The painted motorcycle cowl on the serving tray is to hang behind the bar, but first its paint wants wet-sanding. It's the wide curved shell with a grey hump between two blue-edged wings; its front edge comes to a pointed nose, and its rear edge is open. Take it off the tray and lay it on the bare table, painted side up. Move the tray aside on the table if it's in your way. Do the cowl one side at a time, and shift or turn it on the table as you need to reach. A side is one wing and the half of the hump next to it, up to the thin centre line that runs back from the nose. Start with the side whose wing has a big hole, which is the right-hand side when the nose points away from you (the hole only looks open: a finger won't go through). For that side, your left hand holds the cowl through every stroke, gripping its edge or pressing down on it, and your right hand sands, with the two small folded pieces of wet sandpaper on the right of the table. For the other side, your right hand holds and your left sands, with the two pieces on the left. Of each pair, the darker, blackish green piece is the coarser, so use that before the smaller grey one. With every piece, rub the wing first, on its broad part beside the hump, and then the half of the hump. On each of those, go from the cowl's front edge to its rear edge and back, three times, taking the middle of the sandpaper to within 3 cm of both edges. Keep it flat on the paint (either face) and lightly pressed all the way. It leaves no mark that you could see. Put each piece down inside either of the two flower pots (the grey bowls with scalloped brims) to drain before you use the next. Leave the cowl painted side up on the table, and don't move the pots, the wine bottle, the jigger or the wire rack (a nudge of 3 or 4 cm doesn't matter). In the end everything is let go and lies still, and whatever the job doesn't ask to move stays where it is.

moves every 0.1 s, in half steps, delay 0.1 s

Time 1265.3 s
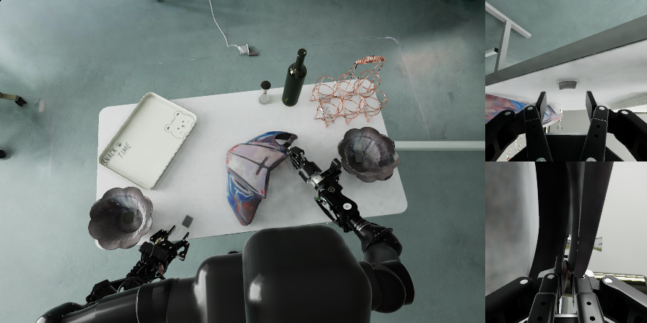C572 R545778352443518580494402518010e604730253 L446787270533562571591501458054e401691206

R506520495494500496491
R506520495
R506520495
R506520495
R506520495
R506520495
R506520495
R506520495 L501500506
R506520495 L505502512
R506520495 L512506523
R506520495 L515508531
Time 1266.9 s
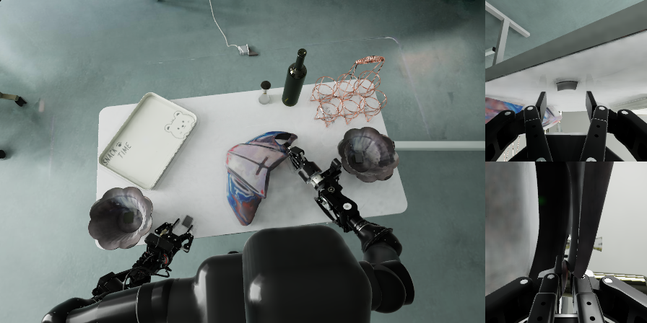C572 R545778352443518580494402518010e604730253 L449790277532562571591501458054e402696208

R506520495 L503502514
R506520495 L503504512
R506520495 L503510506
R506520495 L506510504
R506520495 L504506502500502500478
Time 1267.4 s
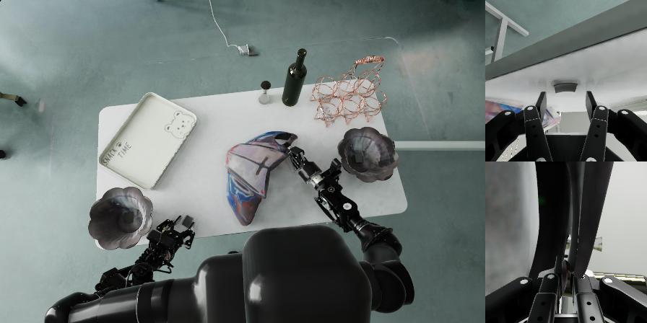C572 R545778352443518580494402518010e604730253 L450791280532562572591501458054e402698211

R506520495 L502502500500502500478
R506520495 L502502498500500500485
R506520495 Le497498510
R506520495 Le497496510
R506520495 L498498504
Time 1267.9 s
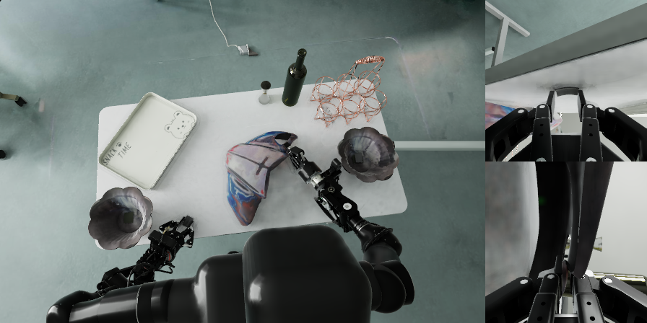C572 R545778352443518580494402518010e604730253 L451792280533562571591501458032e403699211

R506520495
R506520495 L500502496
R506520495
R506520495
R506520495
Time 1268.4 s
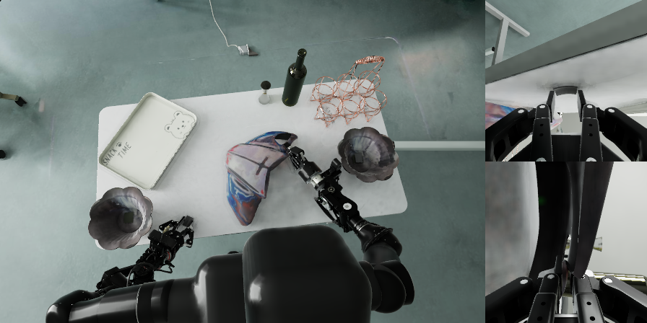C572 R545778352443518580494402518010e604730253 L451792280533562571591501458032e402698212

R506520495
R506520495
R506520495
R506520495
R506520495
R506520495
R506520495
R506520495
R506520495
R506520495
R506520495
R506520495
R506520495
R506520495
R506520495
R506520495
R506520495
R506520495
R506520495
R506520495 L500498500
R506520495
R506520495
R506520495
R506520495
R506520495
R506520495
R506520495
R506520495
R506520495
R506520495
R506520495
R506520495
R506520495
R506520495
R506520495
R506520495
R506520495
R506520495
R506520495
R506520495
R506520495
R506520495
R506520495
R506520495
R506520495
R506520495
R506520495
R506520495
R506520495
R506520495 L500500500500500500492
R506520495 L500500500500500500492
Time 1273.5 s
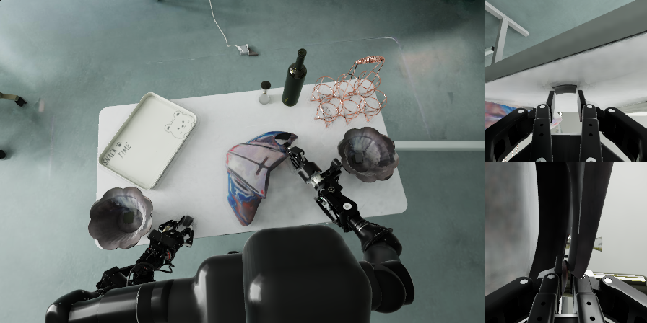C572 R545778352443518580494402518010e604730253 L451791280532562572591501458031e402698212

R506520495 L500500500500500500495
R506520495
R506520495
R506520495
R506520495 L500500500500500500473
R506520495 L500500500500500500473
